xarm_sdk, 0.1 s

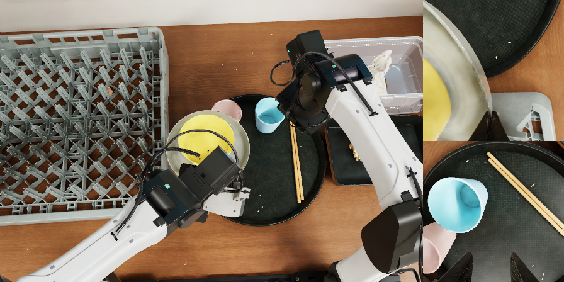R 356 -166 176, 19 3 -98, -75 -63 -17, 29. L 212 49 161, 37 -9 -93, -90 23 -38, 2. Camera 28 28 885, 37 -1 -93, -5 -100 0
right.set_servo_cartesian([355.8, -166.5, 176.5, -170.3, -5.8, -50.9])
right.set_gripper_position(268)
left.set_servo_cartesian([211.7, 48.8, 161.3, -157.9, 0.4, -104.4])
left.set_gripper_position(21)

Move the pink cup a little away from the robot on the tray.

right.set_servo_cartesian([348.7, -191.1, 192.8, -168.2, -9.0, -50.2])
right.set_gripper_position(271)
left.set_servo_cartesian([198.1, 15.0, 166.5, -155.7, 0.3, -101.5])
left.set_gripper_position(0)
